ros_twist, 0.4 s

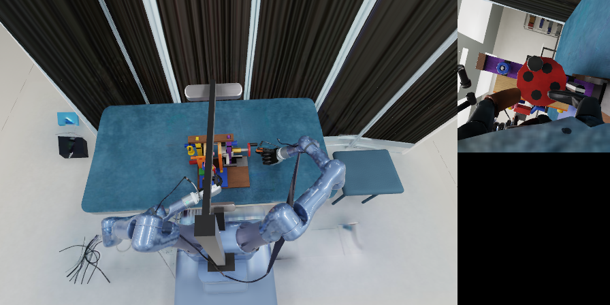R 443 -197 156, 33 94 8, 26 -1 -97, 32, tips 3 100 113, -8 127 135, -13 79 74, -29 85 66, -47 88 59. L 314 40 175, 97 0 -26, 0 -100 -1, 19, tips -3 103 110, 14 124 133, 23 76 91, 36 82 75, 55 87 71. Camera -157 -29 1265, 47 -2 -88, -5 -100 -1

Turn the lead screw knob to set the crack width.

right_twist: {linear: {x: 0.016, y: 0.005, z: 0.004}, angular: {x: 0.00, y: 0.00, z: 0.00}}
right_gripper: {position: 0.036}
right_thumb: {thumb_x: 0.000, thumb_y: 0.000, thumb_z: 0.000}
right_index: {index_x: 0.000, index_y: 0.002, index_z: 0.001}
right_middle: {middle_x: 0.000, middle_y: 0.000, middle_z: 0.000}
right_ring: {ring_x: 0.000, ring_y: 0.000, ring_z: 0.000}
right_little: {little_x: 0.000, little_y: 0.000, little_z: 0.000}
left_twist: {linear: {x: 0.000, y: 0.000, z: 0.000}, angular: {x: 0.00, y: 0.00, z: 0.00}}
left_gripper: {position: 0.000}
left_thumb: {thumb_x: 0.000, thumb_y: 0.000, thumb_z: 0.000}
left_index: {index_x: 0.000, index_y: 0.000, index_z: 0.000}
left_middle: {middle_x: 0.000, middle_y: 0.000, middle_z: 0.000}
left_ring: {ring_x: 0.000, ring_y: 0.000, ring_z: 0.000}
left_little: {little_x: 0.000, little_y: 0.000, little_z: 0.000}
